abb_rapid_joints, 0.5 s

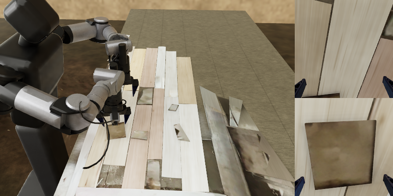R joints -81 -30 67 -97 -76 88 68, 320 13 45, 0 0 -100, -97 -26 0, 103. L joints -68 67 -54 -115 85 90 -79, 340 183 97, 0 0 -100, 97 26 0, 103. Camera 565 -887 875, -7 80 -59, 100 8 -1
T_ROB_R: MoveAbsJ [-80.6,-29.9,66.6,-96.8,-75.6,88.2,68.1], vmax, fine, tool0;
T_ROB_R: g_MoveTo 102.9;
T_ROB_L: MoveAbsJ [-67.8,66.6,-53.9,-114.8,85.1,89.5,-79.4], vmax, fine, tool0;
T_ROB_L: g_MoveTo 102.6;

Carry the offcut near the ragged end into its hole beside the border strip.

T_ROB_R: MoveAbsJ [-78.1,-30.5,68.4,-95.2,-73.6,85.5,65.5], vmax, fine, tool0;
T_ROB_R: g_MoveTo 103.2;
T_ROB_L: MoveAbsJ [-67.8,66.6,-53.8,-114.8,85.2,89.5,-79.3], vmax, fine, tool0;
T_ROB_L: g_MoveTo 103.0;
